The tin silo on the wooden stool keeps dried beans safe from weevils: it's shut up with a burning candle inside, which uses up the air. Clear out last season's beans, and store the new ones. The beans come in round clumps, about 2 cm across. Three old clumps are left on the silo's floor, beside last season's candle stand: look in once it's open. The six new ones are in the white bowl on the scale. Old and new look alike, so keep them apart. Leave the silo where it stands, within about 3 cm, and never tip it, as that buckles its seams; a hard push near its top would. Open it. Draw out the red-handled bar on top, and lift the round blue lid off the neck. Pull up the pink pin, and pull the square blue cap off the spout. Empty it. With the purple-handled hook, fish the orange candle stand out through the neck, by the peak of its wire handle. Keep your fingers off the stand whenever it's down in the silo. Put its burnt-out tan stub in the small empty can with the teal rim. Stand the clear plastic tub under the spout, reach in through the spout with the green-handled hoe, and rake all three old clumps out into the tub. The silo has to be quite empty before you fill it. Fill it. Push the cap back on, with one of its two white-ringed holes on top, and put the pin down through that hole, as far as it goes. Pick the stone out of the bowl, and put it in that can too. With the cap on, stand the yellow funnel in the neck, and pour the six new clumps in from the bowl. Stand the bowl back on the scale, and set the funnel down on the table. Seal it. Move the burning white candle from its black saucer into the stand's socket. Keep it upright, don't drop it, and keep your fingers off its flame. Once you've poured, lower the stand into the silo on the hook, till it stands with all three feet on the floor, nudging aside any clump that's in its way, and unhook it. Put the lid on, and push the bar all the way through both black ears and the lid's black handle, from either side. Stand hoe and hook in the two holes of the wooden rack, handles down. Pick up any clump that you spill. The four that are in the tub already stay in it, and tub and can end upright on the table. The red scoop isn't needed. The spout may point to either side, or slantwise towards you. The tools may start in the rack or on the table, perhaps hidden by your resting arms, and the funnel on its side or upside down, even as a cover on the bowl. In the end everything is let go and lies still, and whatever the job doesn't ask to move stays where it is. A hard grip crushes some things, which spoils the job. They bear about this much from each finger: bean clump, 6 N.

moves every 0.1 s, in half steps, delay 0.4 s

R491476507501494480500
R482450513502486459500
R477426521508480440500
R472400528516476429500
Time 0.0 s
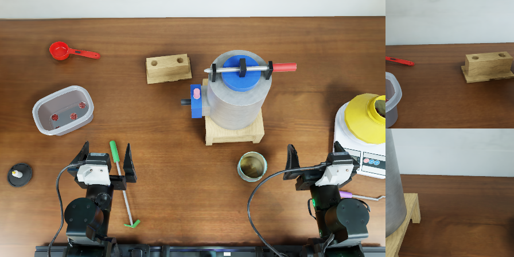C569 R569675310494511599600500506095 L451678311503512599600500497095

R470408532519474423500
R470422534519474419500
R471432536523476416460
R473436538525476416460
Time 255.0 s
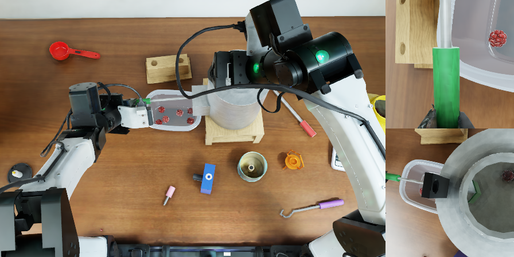C569 R521645338464585539593531519095 L461697346536565567512567427014

L503500479500482498490
L505498477500482498490
L505498477502482500490
L505498479502480500490
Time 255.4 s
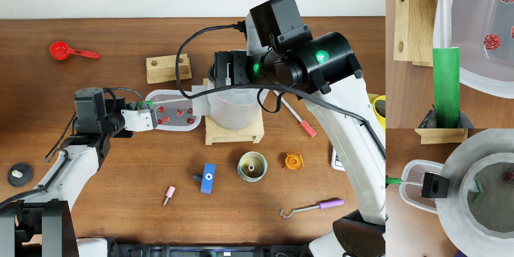C569 R521645338464585539593531519095 L462697344532565569516568428014

L505500479502480500490
L501500480502480500490
L496500482502482500490
L497502482502482500490
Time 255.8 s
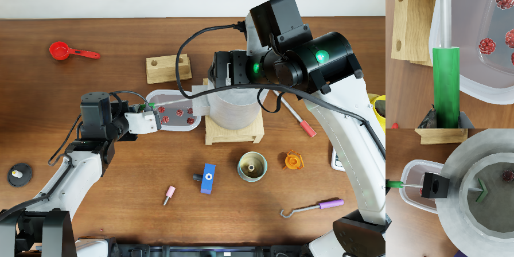C569 R521645338464585539593531519095 L464697342529565570519567429014

L502500484502482500490
L503500481502482500490
L501500482502480500490
L501502482502480500490
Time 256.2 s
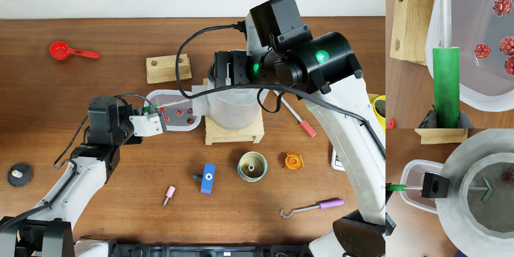C569 R521645338464585539593531519095 L466697340526565571523567430014

L501502482502480500490
L502502484502478500490
L496500486504482499490
L494500487504482499490
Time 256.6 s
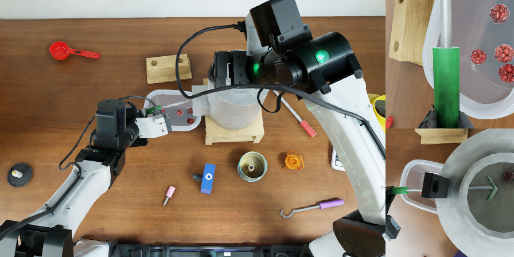C569 R521645338464585539593531519095 L469696338523565572526567431014

L496500486504482499490
L502500488504482499490
L502500488504482497490
L500502488504480497490
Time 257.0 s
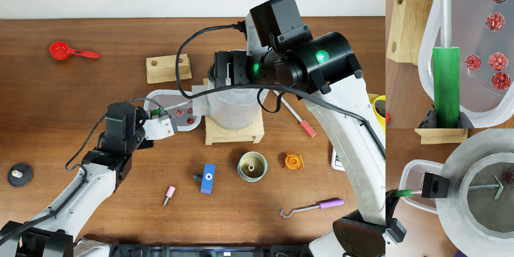C569 R521645338464585539593531519095 L471697337520565573530567432014

L500502488504480499490
L502502488502480500490
L495504491502482500490
L495504493502482500490
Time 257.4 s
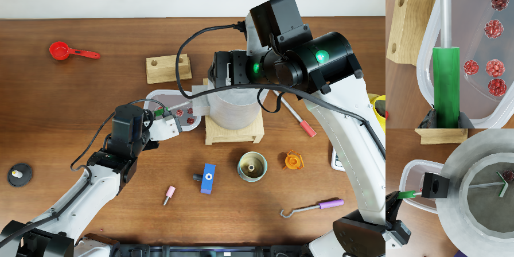C569 R521645338464585539593531519095 L474696337518565574533567433014

L497504494502484500490
L501504496504484499490
L502504498504484499490
L502502500504484499490
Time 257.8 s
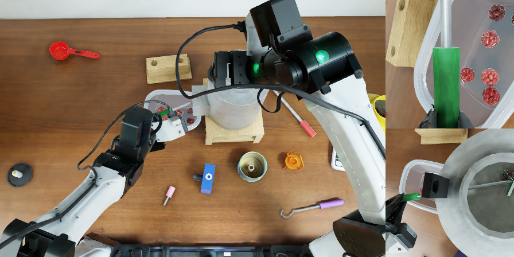C569 R521645338464585539593531519095 L476696336516564575535567435014

L502502500504482497490
L504498501504482497490
L501492504506484497490
L497488506506486499490
